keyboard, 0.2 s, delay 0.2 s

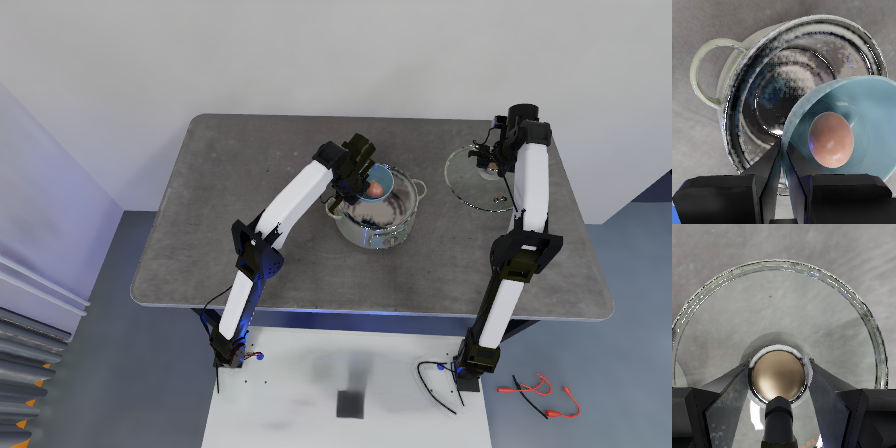R 422 763 630, 8 91 40, 98 -1 -19, 45. L 55 794 551, 25 94 24, 66 -35 67, 3. Camera 987, -1 86 51, 100 1 0

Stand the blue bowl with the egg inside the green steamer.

R> x45 L> d4 f5 w1 x3
